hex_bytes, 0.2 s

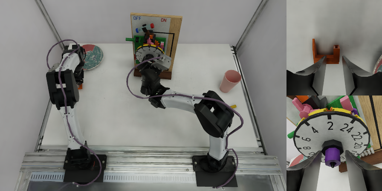R 23 712 600, 16 -2 99, 86 50 -13, 50. L -391 930 628, -50 87 2, -13 -9 99, 32. Camera 962, -1 87 50, 100 1 0

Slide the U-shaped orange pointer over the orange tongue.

8008008008008008007457FA7FF7FC800800800A73
